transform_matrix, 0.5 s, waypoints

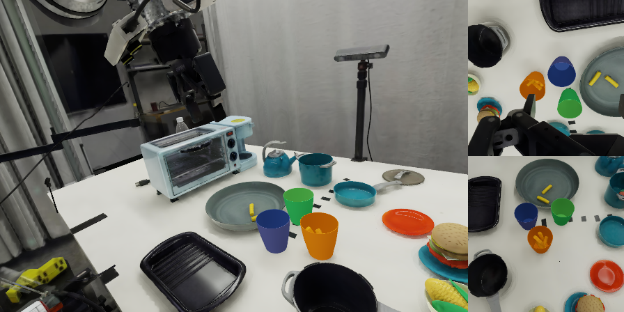R 459 -88 332, 16 -13 -98, 18 98 -10, 88. Camera 186 -450 414, 62 71 -32, 70 -69 -16
matrix: -0.971 0.176 0.164 0.459 0.156 0.979 -0.128 -0.088 -0.183 -0.098 -0.978 0.332; gripper: 0.088

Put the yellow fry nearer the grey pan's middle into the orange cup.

matrix: -0.990 0.005 0.143 0.489 -0.008 0.995 -0.095 -0.068 -0.142 -0.096 -0.985 0.294; gripper: 0.036
